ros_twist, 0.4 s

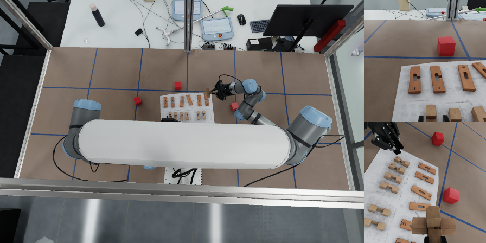R 472 -192 272, 24 58 -78, 86 24 45, 17. L 346 119 72, 81 2 -59, 2 -100 -2, 28. Camera -181 -4 1635, 30 1 -95, 3 -100 -1

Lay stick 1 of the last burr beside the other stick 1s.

right_twist: {linear: {x: -0.068, y: -0.017, z: 0.079}, angular: {x: 0.22, y: -0.70, z: 0.95}}
right_gripper: {position: 0.000}
left_twist: {linear: {x: 0.000, y: 0.000, z: 0.000}, angular: {x: 0.00, y: 0.00, z: 0.00}}
left_gripper: {position: 0.028}
